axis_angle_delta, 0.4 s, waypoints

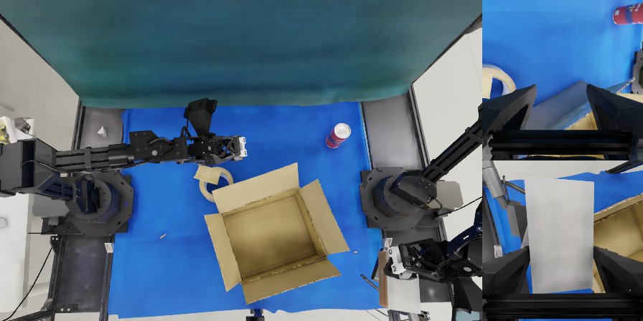R -199 -307 351, -29 25 -92, 12 97 23, 63. L 104 38 230, 26 -49 -83, -3 -86 51, 53. Camera -143 20 1006, 27 0 -96, -2 -100 0

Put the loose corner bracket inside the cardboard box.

right position: 2.4 13.8 -5.6; rotation: -0.72 -0.27 0.64 6.0; gripper: 2.2
left position: 4.8 14.3 -4.1; rotation: 0.94 0.32 0.12 10.9; gripper: 5.2
